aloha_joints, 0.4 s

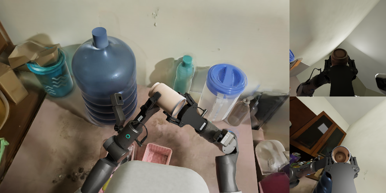R joints 14 12 -13 -97 36 -35 60, 374 -24 427, 3 73 68, 72 -48 49, 63. L joints 1 11 20 -114 -98 17 -30, 399 16 432, 45 -52 72, -63 39 67, 63. Camera -17 7 988, 58 9 -81, 16 -99 1
[0.021, 0.184, 0.349, -1.994, -1.702, 0.298, -0.526, 0.87, 0.245, 0.204, -0.224, -1.699, 0.634, -0.616, 1.048, 0.88]

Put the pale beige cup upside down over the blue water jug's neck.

[0.024, 0.183, 0.348, -1.998, -1.705, 0.298, -0.519, 0.73, 0.245, 0.204, -0.224, -1.699, 0.634, -0.616, 1.048, 1.00]
